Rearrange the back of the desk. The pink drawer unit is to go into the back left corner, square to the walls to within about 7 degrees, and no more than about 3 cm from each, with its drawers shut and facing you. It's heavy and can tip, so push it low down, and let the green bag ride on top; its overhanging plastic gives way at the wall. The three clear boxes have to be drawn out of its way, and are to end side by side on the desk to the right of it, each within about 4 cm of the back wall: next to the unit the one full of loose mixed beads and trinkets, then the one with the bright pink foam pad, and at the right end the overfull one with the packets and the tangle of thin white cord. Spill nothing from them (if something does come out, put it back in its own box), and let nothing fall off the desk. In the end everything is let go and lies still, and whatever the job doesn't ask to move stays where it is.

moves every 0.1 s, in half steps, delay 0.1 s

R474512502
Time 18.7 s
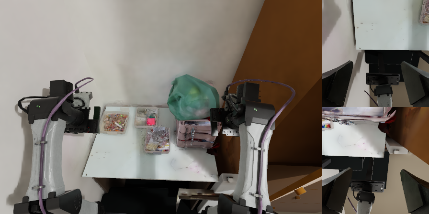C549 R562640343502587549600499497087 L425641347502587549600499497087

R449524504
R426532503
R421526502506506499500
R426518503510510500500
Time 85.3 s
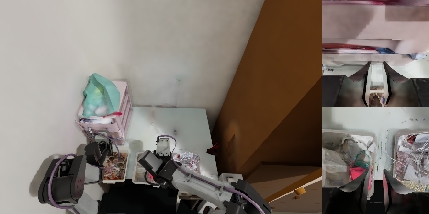C549 R501693336505568573600497495024 L428704372506529596600499494020

L498468518513500502500
R496520499500502500500 L498466496513500502500
R492540497500506500500 L496462473513500502500
R488558497502508501500 L496448452513500502500
R480568501502510504500 L496444435509500501500
R479558505504508505500 L498450443
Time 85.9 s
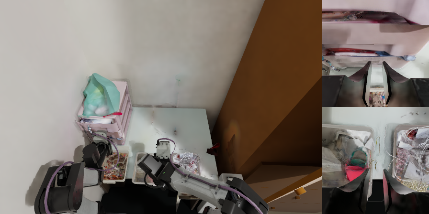C549 R502700334509569572600494494024 L428692369505516599600501495020

R481544511504506508500 L500466457485502497500
R479532513506504509500 L505486467475504495500
R482528512506504509500 L506482477472504495500
R483528510506502506500 L505474479472504495500
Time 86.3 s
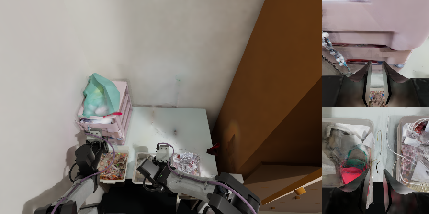C549 R501706334510568572599495491024 L427678366504512599600502496020

R484526509504502505500 L505478479473504496500
R486520507 L505488486475504495500
R486512507 L504502491475504495500
R488510507 L505518489476504496500
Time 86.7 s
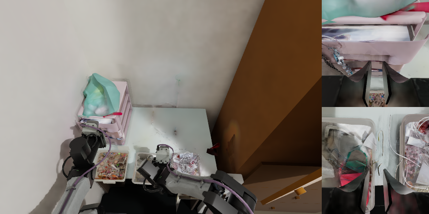C549 R501708334510568573599496491024 L427667367504515599600502496020

R489510505 L506524499481504497500
R489510505 L506530509482504498500
R491508503 L506528516485504497500
R493506503 L503522517488502497500
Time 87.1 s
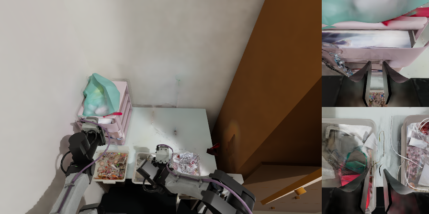C549 R500709335510567574599496490024 L427668369504519598600501496020

R496504499 L505516513491502499500
R498504499 L504512508494502498500
R498502499497500501476 L503508509
R499502497497498501476 L504506512
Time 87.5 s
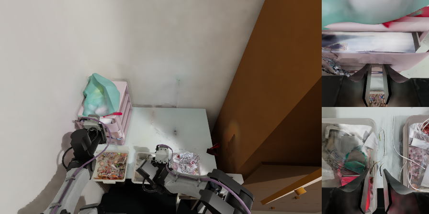C549 R500709335509567574599497490011 L427670371505522597600500495020

R499502497497498501489 L503502517
L503502517
R502502497 L502500511
R504502498 L502500508
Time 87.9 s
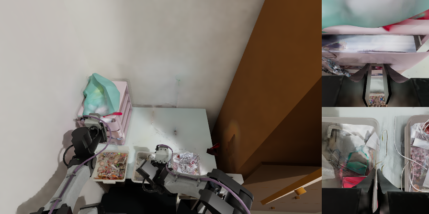C549 R499709335509567574599498490003 L428670373505523597600499495020

R504502498 L502500508
R504502498 L500500507
R502502497 L502500508
R501500496 L502500508
R502500497 L502500508
R502500497 L500500507
L500500507
R500486507 L501502481
R500472514 L498504453
R504474544 L507512430494500501500
R504474573 L515532411486500500500
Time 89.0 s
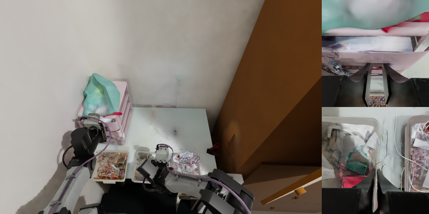C549 R499709336507569572600498491003 L428666370505517598600501495020

R504478587503498499498 L518558416477500499500
R500482597506496499498 L528588427462500499500
R494484602507494500498 L538604436451498498500
R493482606509494501498 L543606440445496499500
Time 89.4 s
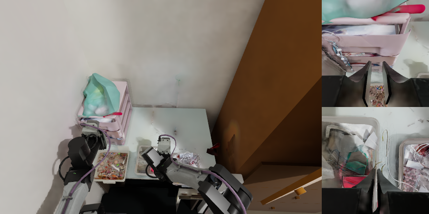C549 R502708347508571570600497492003 L433667361508521597600500492020

R497482611510494500498 L537602438446492502500
R501482612512494501498 L532588439449490504500
R503482613512496501498 L529572443453488505500
R510480613511496502498 L528564444455488506500
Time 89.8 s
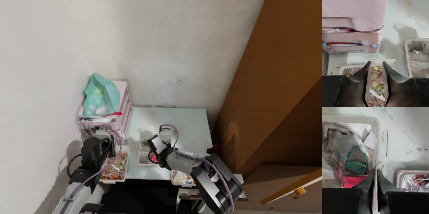C549 R504708361506572570600497494003 L443678354510541590599498490020

R517478613511498502498 L527568446455488506500
R524478611512498501498 L524572444452486506500
R530478610513498502498 L522572442454486507500
R534478607513498502498 L521566444456486509500
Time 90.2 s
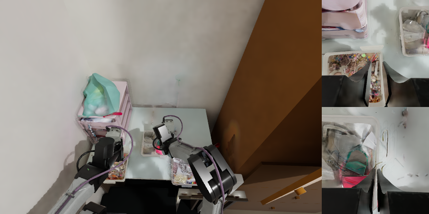C549 R509709374505573569600497496003 L452685349509557582600497490020

R539478606513500502498 L519562443458488508500
R547478605513502502498 L501548455467488509500
R551478602513502502498 L486534464477488509500
R554478599514502500498 L476524474484490509500
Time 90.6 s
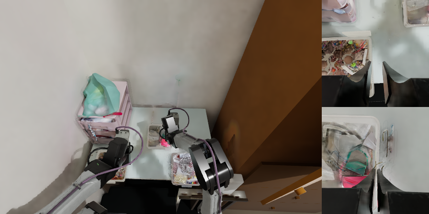C549 R518709387504573568600498496003 L457690345507567574600496494020

R556476599514500500498 L478518475487492508500
R558476597514500500498 L481518478487496508500
R560476596514500500498 L481518478487496508500
R551476602513502502498 L485516480490498508500
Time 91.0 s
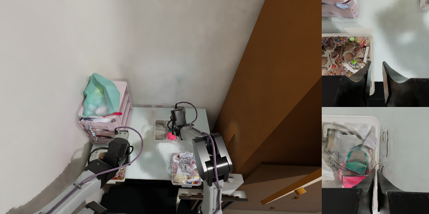C549 R527709396504572569600498496003 L456691344505568573600497495020

R541478603512500501498 L488512485491498506500
R530478598512500501498 L492508490495498504500
R521480579512500501498 L496504495
R514484568512502501498
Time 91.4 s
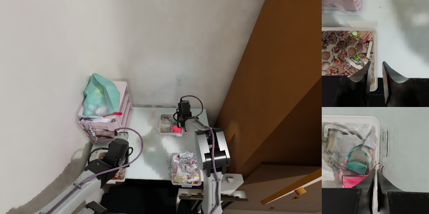C549 R533709408504572569600497497003 L455693342503571570600500497020

R511486563511502502498
R509486562512504501498
R511488558510504500498
R512488549510506500498
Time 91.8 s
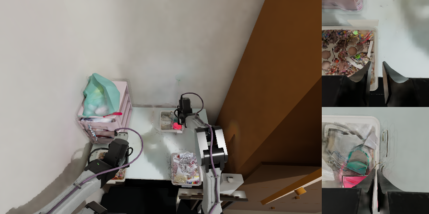C549 R533709413502572570600498498003 L454693342502571570600500497020

R511494541510506500498
R511500534510506500498
R512504532510506500498
R512510532510506500498
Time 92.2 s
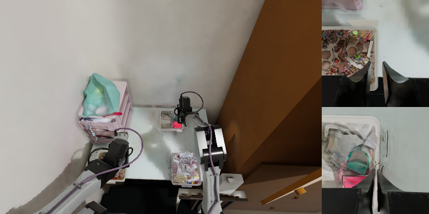C549 R533709414502572570600499499003 L454693342502571570600500497020

R512508532510506500498
R512508532510508500498
R512508532510508500498
R510508531510508500498
R512508532510508500498
R512508532510508500498
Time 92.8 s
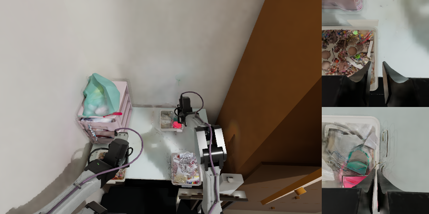C549 R533709415501571570600499499003 L454693342502571570600500497020

R511508527508506498498
R512508515504506498498
R509508504
R509508501
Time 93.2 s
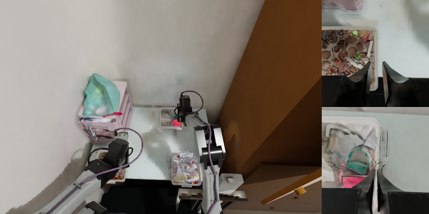C549 R533709418502568573600499498003 L454693342502571570600500497020

R507508497
R507508497
R506508494
R506508494
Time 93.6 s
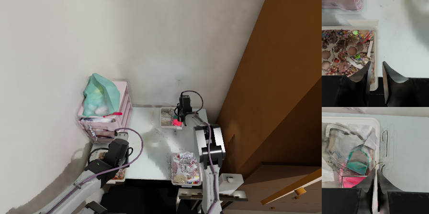C549 R533709419503568574600499497003 L455693342502571570600500497020

R506508494
R506508494
R504508493
R504508493
R504508493
R504508493496500499518 L498520499
R504508493496500499518 L498540499
R502506494497500501514 L497562498
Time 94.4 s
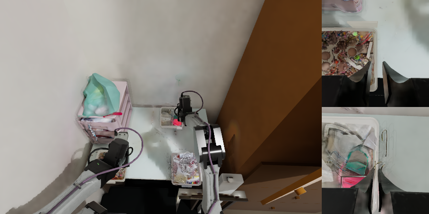C549 R535711419506568573600498495019 L455693343503570572600499497020

R491490496 L494578494496498502500
R486472495 L497570498
R486454495 L499560502
R488426497 L499544504
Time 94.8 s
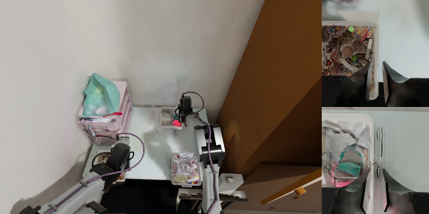C549 R536712418506569572600497494020 L454704342502572570600500497020

R487396498 L499538502
R486380478505496503500 L497524501
R484366460512496503500 L497518498
R485366458517496504500 L494514494
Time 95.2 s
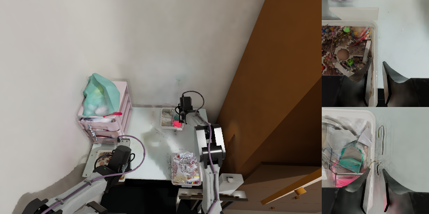C549 R536706412507574567600496494020 L455707343503570572600498497020

R489386444518496505500 L493516493
R490412436515496506500 L491518489
R493436421514496505500 L491518489495498504500
R490436454517496504500 L491516489495498504500
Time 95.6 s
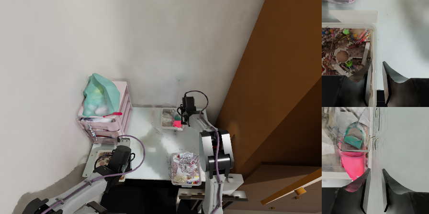C549 R538702400507576565600495494020 L455708343503570571600499497020

R490428464523496506500 L494510494
R491426463524496507500 L496506495
R497434440523496506500 L498502496
R494430467524496507500
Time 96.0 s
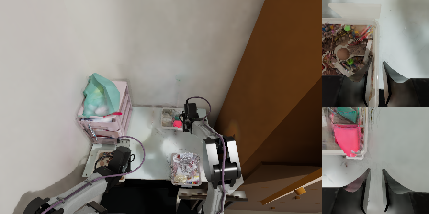C549 R540701386507578563600495495020 L454709342502571571600500498020

R493430471527496506500 L499500497500500500480
R494434467527496506500 L499502497500502500480
R498442443523496506500 L499500497500502500492
R494438467524496507500 L501500498
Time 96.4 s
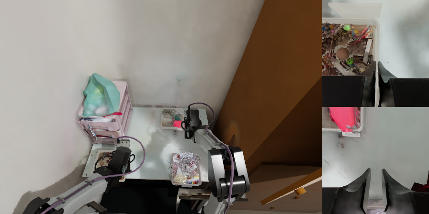C549 R541701377507577563600495495020 L454709342502571571600500498003

R496438471524496507500 L499500497
R498446460523496506500 L498500499
R503454439520496506500
R500450461520496506500
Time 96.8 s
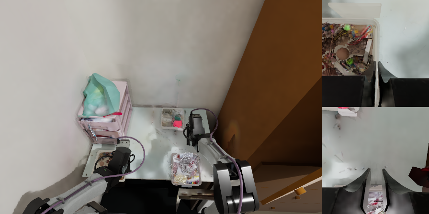C549 R543699365507576564600495494020 L454709342502570571600499498003

R500452461520496506500
R500460450517494507500
R504470426513494506500
R500466450513494506500
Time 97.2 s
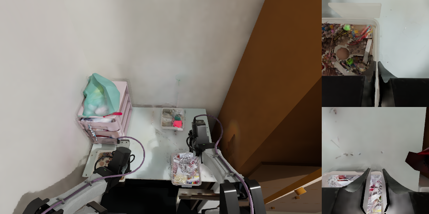C549 R545697357508575566600496492020 L454709342502570571600499498003

R498468450513492506500
R497476445511492505500
R499480430509492504500
R496476442509490504500
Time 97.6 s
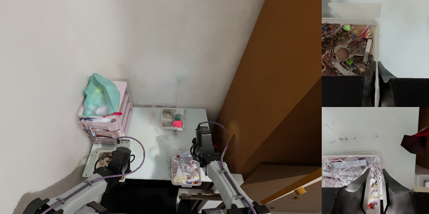C549 R547696347509574566600496491020 L454709342502571571600500497003

R494478455509490504500
R494484462507490504500
R493488464507490504500
R493484471508490506500
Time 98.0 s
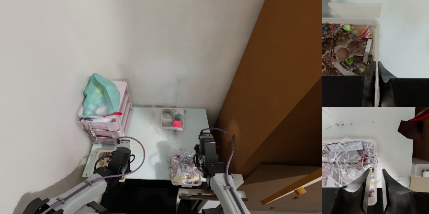C549 R549696340509574566600496492020 L454709342502571571600500497003

R490484476509490504500
R488484482509490504500
R488484485509490504500
R488484485509492504500
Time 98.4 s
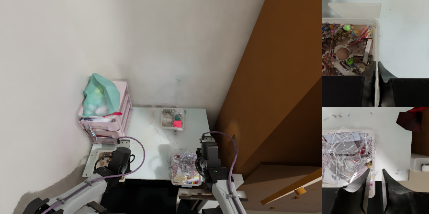C549 R549695335509575566600496492020 L454709342502571571600500497003

R490484486511492505500
R490484490511492505500
R488484497511492505500
R487484501509490504500
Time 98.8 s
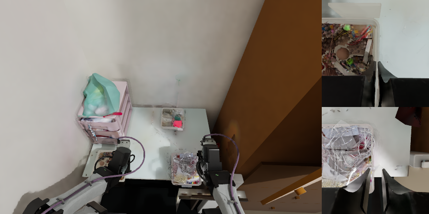C549 R550695333509575566600496491020 L454709342502571571600500497003

R486484503511490505500
R487484505511490505500
R486482507511492505500
R487484508511492505500
